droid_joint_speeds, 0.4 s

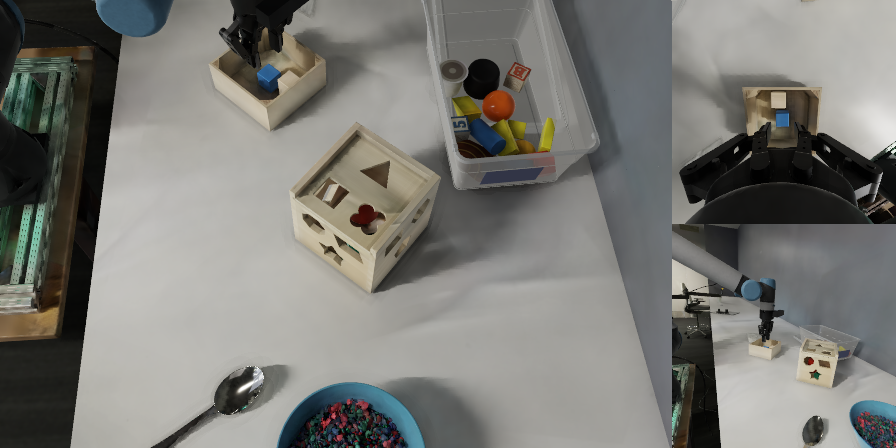R joints -186 -89 116 -116 -90 40, 469 85 89, 0 0 -100, -73 -69 0, 38. Camera 542 -604 841, 2 45 -89, 100 -6 -1

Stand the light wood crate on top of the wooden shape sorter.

[-0.02, -0.02, 0.00, 0.02, 0.00, -0.02, 0.55]
